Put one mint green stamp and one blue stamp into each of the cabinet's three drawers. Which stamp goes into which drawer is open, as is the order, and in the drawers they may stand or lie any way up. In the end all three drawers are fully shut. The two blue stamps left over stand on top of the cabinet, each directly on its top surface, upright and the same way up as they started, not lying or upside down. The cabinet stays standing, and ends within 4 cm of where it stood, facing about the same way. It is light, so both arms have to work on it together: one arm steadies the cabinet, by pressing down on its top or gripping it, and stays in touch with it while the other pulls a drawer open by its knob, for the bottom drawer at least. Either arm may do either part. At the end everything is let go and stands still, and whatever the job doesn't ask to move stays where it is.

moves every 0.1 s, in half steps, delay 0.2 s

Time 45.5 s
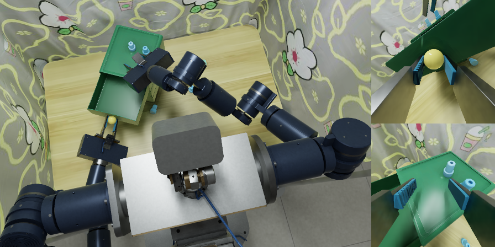C575 R452738371444562554568498573055e549733321 L432760322512519598583552480030e438733180

Re494504488
hold
hold
hold
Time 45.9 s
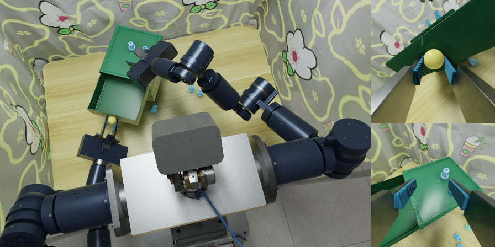C575 R454732371442563551565498576055e549730323 L432760322512519598583552480030e438733180

R508508490498496498500e505510495
R535528465495488495500e518534484
R566552435490478492500e534562467
R590568418489474487500e544574450
R600568412491472488500e548574443
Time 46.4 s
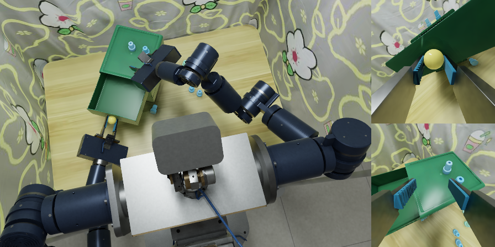C575 R459736366441566546560498580055e552735320 L432760322512519598583552480030e438733180

R590556420494476490500e543562446
R559536448495486493500e529538461
R523516479497494497500e510514484
R505506497
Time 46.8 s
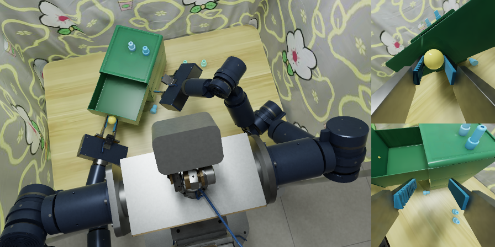C575 R477748349440573531544498590055e560748311 L432760322512519598583552480030e438733180

hold
hold
hold
R496510501e501504494
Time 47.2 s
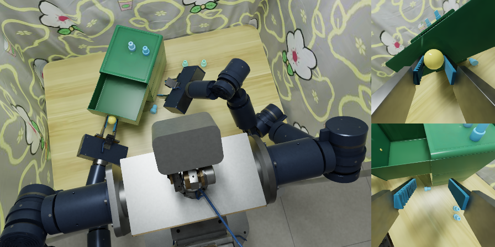C575 R479749347440574529543499591055e561750308 L432760322512519598583552480030e438733180

R485538503500496498500e510512484
R475574503498492498500e519524469
R470606497497490497500e526530457
R469628491497490497500e530532449
R475636482497490497500e531530445
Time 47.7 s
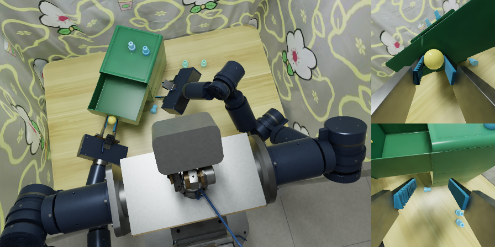C575 R475760348439575527539499592055e564753304 L432760322512519598583552480030e438733180

R485628474497492497500e530526449
R494606474497494497500e524520458
R498566483e514510474
R502526492e507504489
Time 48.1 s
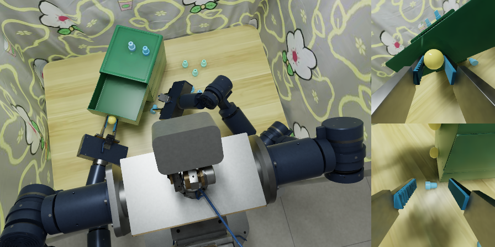C575 R470786345439576521532499595055e569758294 L432760322512519598583552480030e438733180

R500506498
hold
hold
hold
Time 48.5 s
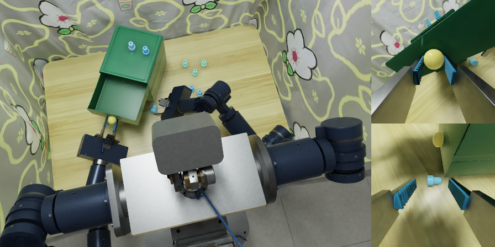C575 R470792343439577520532500595055e571759292 L432760322512519598583552480030e438733180

R500502500
R498504502
R498504502500498500500
R498504500
R498504500
R498504502
R498504502
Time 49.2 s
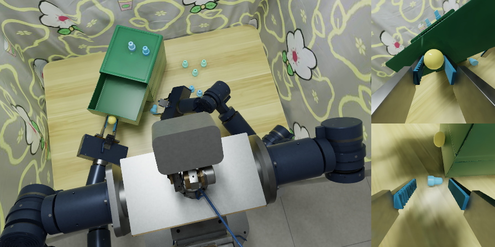C575 R470793343439577519531500595055e571759292 L432760322512519598583552480030e438733180

R498504502
R498504500
R498504500
R498504502
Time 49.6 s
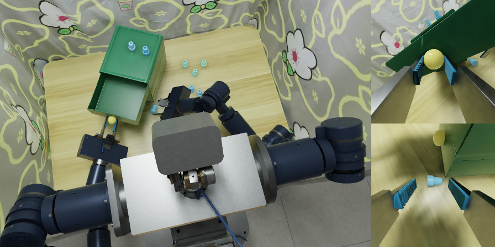C575 R470794343439577520531500595055e571759292 L432760322512519598583552480030e438733180

R498504502500498498500
R498504500
R498504502
R498506502
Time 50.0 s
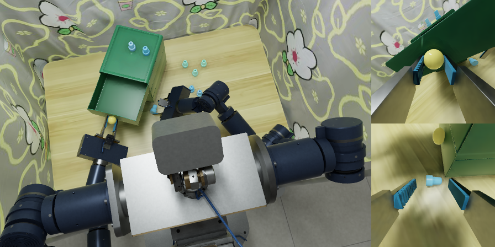C575 R469795344440577520530500595055e571759292 L432760322512519598583552480030e438733180

R498506502
R498504500
R498504500
R498504502
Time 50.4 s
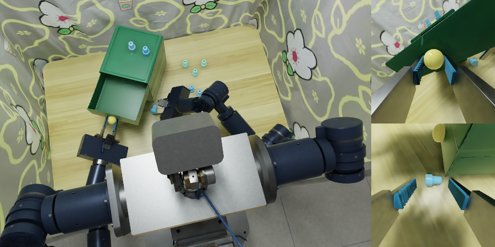C575 R469796344440578519530500595055e571759292 L432760322512519598583552480030e438733180

R498504502
R496504499502498500500
R496504499
R498504502
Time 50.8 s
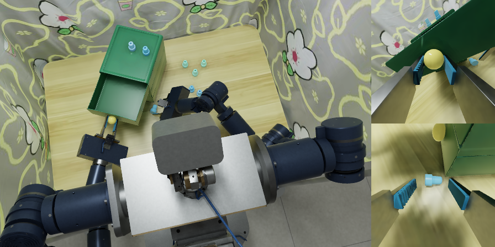C575 R469797344440577519530499595055e571759293 L432760322512519598583552480030e438733180

R498504502
R498504502
R498504502
R498504502
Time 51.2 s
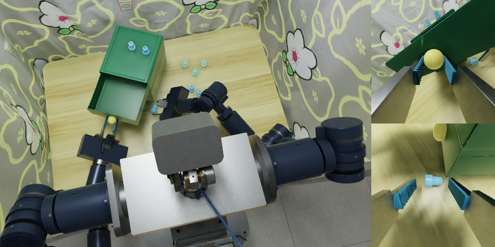C575 R468798344440577519529499596055e571759293 L432760322512519598583552480030e438733180

R498504500
R498504500
R498504502
R498504502500498500500
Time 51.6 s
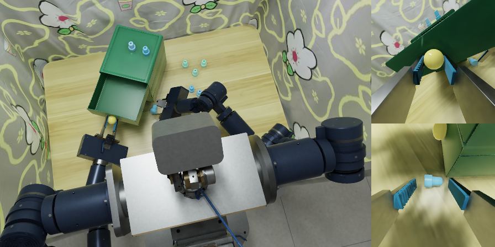C575 R468799345440577520529499596055e571759293 L432760322512519598583552480030e438733180

R498504500
R498504500
R498504502
R498504502
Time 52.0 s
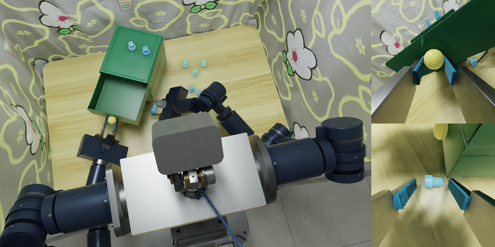C575 R467800345439577519528499596055e571759293 L432760322512519598583552480030e438733180

R498504502
R498504500
R498504500
R498504502
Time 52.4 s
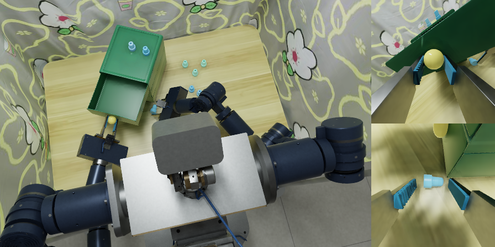C575 R467801345440577519529499596055e570759293 L432760322512519598583552480030e438733180

R498504502500498500500
R496504501
R496504499
R498504502
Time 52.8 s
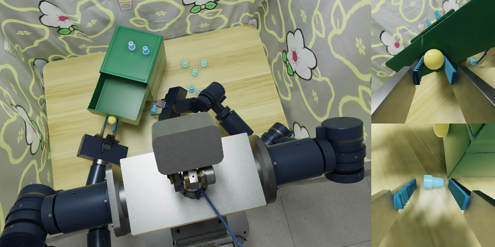C575 R466802345439577518528499596055e570759294 L432760322512519598583552480030e438733180

R498504502
R498504500
R498504500
R498504502
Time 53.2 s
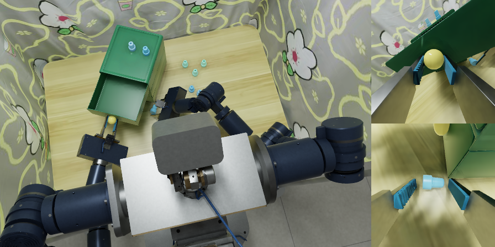C575 R466802345439577518528499596055e570759294 L432760322512519598583552480030e438733180

R498506502
R498504502
R498504500500498500500
R498504500
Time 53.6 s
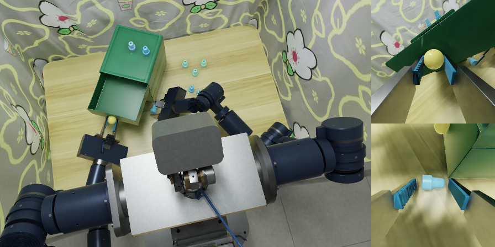C575 R466803345439577518528499596055e570759294 L432760322512519598583552480030e438733180

R498504502
R498504502
R498504502
hold
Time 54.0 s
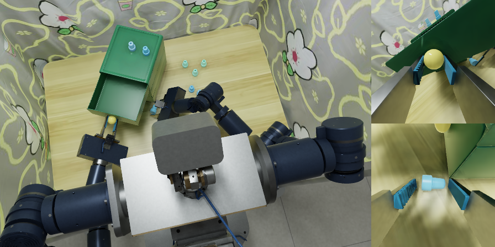C575 R465804346439577518527499596055e570759294 L432760322512519598583552480030e438733180

hold
hold
hold
R500500500500498500460
R500500500500498500460
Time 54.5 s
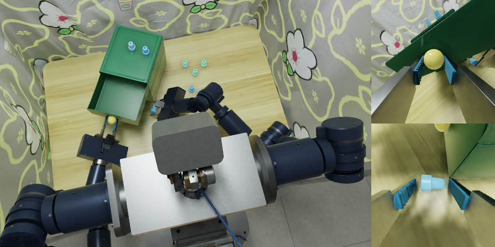C575 R465805346439577518527499596055e570758294 L431760322511519598583552480030e438733180

R500500500500500500462
R500500500500500500462
R500500500500500500462
R522462493
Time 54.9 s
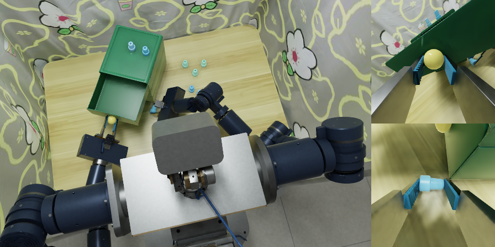C575 R465804346439577517526499597039e570759295 L431760322511519598583552480030e438733180

R544422487
R543408491500504500490
R534400493500508500490
R524394495500510500490
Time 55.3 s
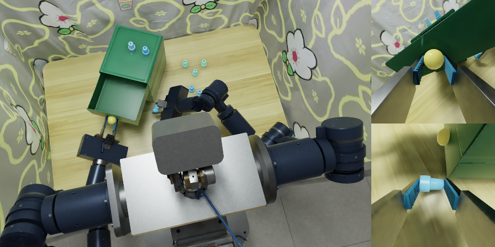C575 R469793343439577517526499597039e571759294 L431760322511519598583552480030e438733180

R513390499500510500490
R501390504500508500490
R492392506500508500490
R490386508500510502490
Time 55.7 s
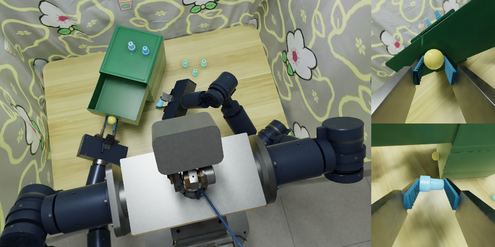C575 R474772342441578521533499595039e565755297 L431760322511519598583552480030e438733180

R490386508502510502490
R492386506502508500490e451434561
R492386506500508500490e454426568
R493390511502510500490
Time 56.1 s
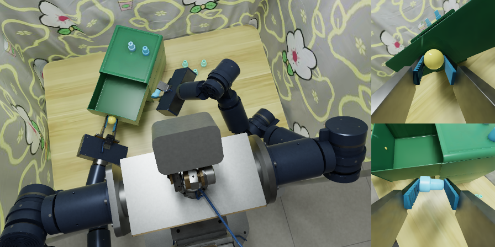C575 R473748344442577526540500592039e553744305 L431760322511519598583552480030e438733180

R494386509502510500490
R497434503
R498480500
hold
